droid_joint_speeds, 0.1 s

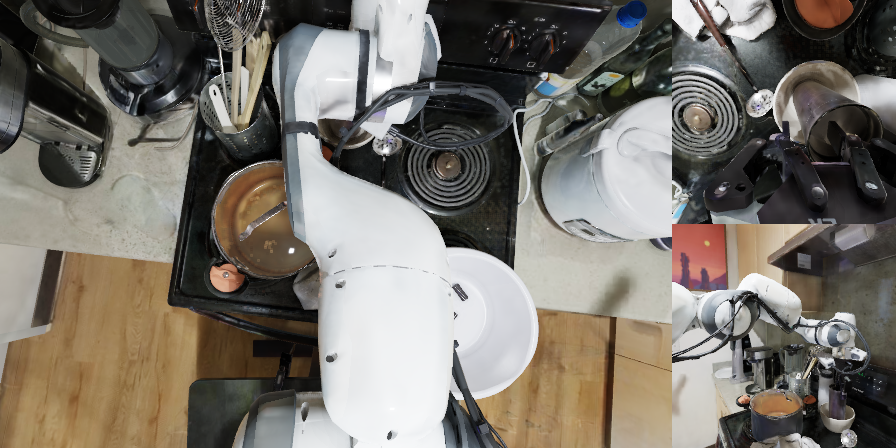R joints -13 45 7 -69 -4 114 28, 751 -98 162, 1 2 -100, 57 82 2, 45. Camera 446 -33 861, 11 -1 -99, -3 -100 1

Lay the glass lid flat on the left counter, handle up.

[0.03, -0.10, -0.01, 0.26, 0.03, -0.39, 0.16, 0.46]
